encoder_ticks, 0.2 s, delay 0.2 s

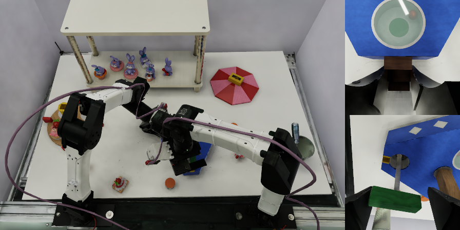R joints 60 101 87 -76 1 -50, 175 -61 126, 3 -1 -100, 94 35 2, 83. L joints -23 120 84 -55 55 94, 308 48 38, -33 -75 -57, -91 42 -3, 32. Camera -178 -6 942, 53 1 -85, 1 -100 -1
2736,3197,3036,1186,2060,1477,83,1787,3418,3000,1427,2675,3115,32

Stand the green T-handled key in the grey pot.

2759,3147,2982,1199,2067,1175,83,1787,3419,3000,1427,2676,3115,20
